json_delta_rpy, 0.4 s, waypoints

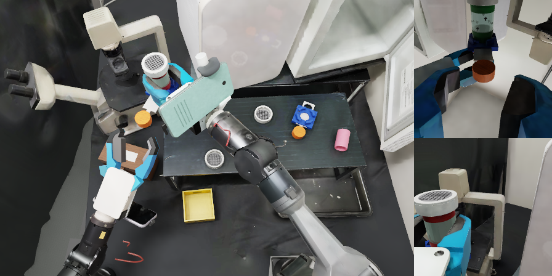R 436 48 403, 80 59 -12, 60 -80 1, 44. L 316 105 338, 85 -41 33, 44 89 -5, 59. Camera 57 -44 910, 40 -2 -92, -5 -100 0

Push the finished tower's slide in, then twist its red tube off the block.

{"right": {"position": {"x": 0.0, "y": -0.1, "z": 0.1}, "grip": 0.00}, "left": {"position": {"x": 36.2, "y": -14.5, "z": 9.7}, "rotation": {"roll": -0.1, "pitch": -0.7, "yaw": -0.8}}}
